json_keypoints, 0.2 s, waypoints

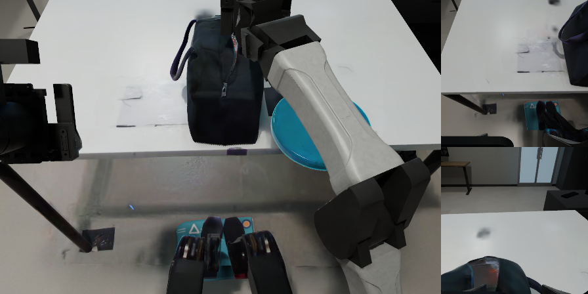R 624 -96 241, 95 -15 -26, -15 -99 3, 73. L 345 244 217, 74 -1 -67, -2 -100 -1, 74. Camera 47 5 611, 58 -4 -81, -5 -100 1
{"right": {"points": [509.2, -78.4, 271.5, 630.6, -50.2, 239.2, 617.0, -142.4, 242.1]}, "left": {"points": [256.3, 245.4, 297.5, 344.1, 197.6, 216.3, 346.0, 291.4, 217.3]}}

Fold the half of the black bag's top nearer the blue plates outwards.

{"right": {"points": [505.9, -76.9, 267.2, 625.9, -47.9, 230.8, 612.4, -140.1, 232.1]}, "left": {"points": [256.3, 245.4, 297.5, 344.1, 197.6, 216.2, 346.0, 291.4, 217.2]}}
